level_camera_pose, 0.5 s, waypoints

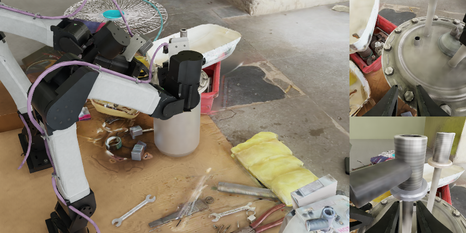R -7 561 1034, -18 5 98, 98 -4 18, 17. L -80 605 1056, 68 54 50, 58 2 -81, 19. Camera 859, 0 58 82, 100 0 0
R498640509482505598598496518017 L480651514568554550558502419019

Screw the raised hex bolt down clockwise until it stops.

R497640509480505598598495521000 L480652514568553551560501420020
